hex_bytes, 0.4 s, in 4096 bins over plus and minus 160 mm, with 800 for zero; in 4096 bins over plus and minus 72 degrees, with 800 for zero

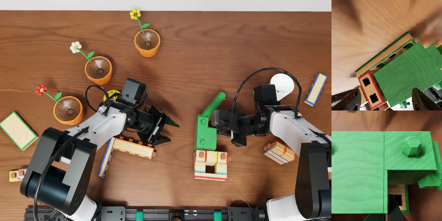R 156 843 235, -72 70 5, 8 1 100, 2. L 18 826 230, 77 63 -10, 48 -48 73, 47. Camera 901, 0 94 34, 100 0 0

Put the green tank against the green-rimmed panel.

7BA7C480480C7E4816FFF800800800800800800795
